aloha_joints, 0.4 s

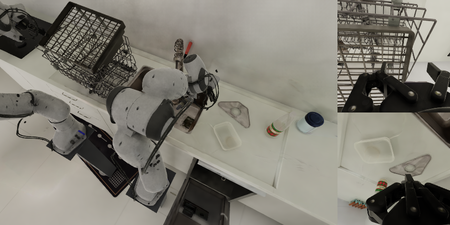R joints -45 -9 39 -140 -36 140 74, 506 -432 470, 17 -48 -86, 83 55 -15, 0. L joints 3 -37 42 -136 6 130 41, 352 653 638, 49 2 -87, 0 100 2, 89. Camera -160 -481 1370, 45 24 -86, 47 -88 0
[0.058, -0.653, 0.741, -2.374, 0.108, 2.262, 0.708, 1.00, -0.778, -0.158, 0.673, -2.440, -0.622, 2.451, 1.289, 0.00]

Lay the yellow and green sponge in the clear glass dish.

[0.058, -0.653, 0.741, -2.374, 0.108, 2.262, 0.708, 1.00, -0.826, 0.050, 0.668, -2.417, -0.841, 2.692, 1.738, 0.00]
